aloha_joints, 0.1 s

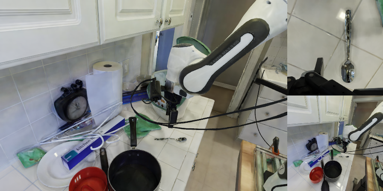R joints -20 5 16 -141 -3 145 152, 479 -28 122, -1 1 -100, 48 -88 -1, 83. Camera 318 545 592, 40 -76 -51, -86 -50 7
[-0.349, 0.085, 0.285, -2.460, -0.053, 2.537, 2.658, 0.99]

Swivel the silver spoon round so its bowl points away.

[-0.359, 0.079, 0.292, -2.471, -0.063, 2.553, 2.683, 1.00]
